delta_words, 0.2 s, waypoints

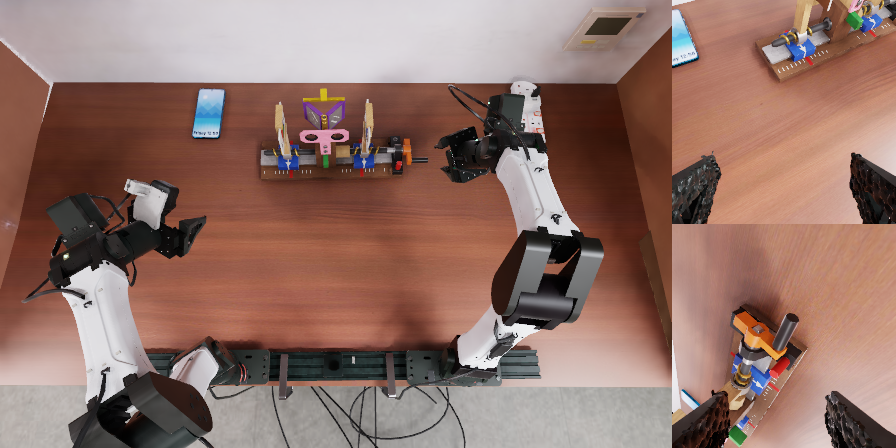R 244 764 414, -32 85 41, 35 51 -78, 47. L -292 693 251, 42 64 64, 87 -9 -49, 69. Camera 903, 0 95 31, 100 0 0

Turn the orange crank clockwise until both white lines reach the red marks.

R left 7 down 26 away 7 tipnear 7 cw 9 tipleft 2 close 1 L right 0 open 1
